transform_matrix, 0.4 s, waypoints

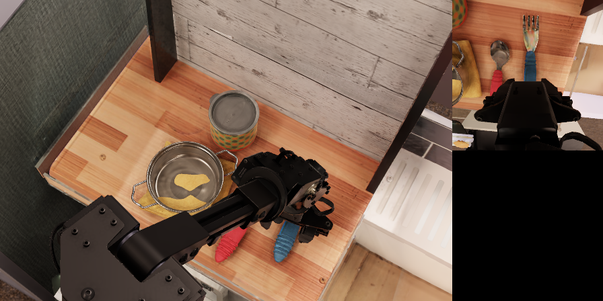R 281 -73 44, 2 0 -100, 16 -99 0, 37. Camera 26 -142 835, 35 21 -91, 53 -85 0
matrix: 0.988 0.156 0.017 0.281 0.156 -0.988 0.003 -0.073 0.017 0.000 -1.000 0.044; gripper: 0.037

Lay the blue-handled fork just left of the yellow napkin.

matrix: 0.988 0.156 0.002 0.279 0.156 -0.988 0.007 -0.077 0.004 -0.007 -1.000 0.014; gripper: 0.038
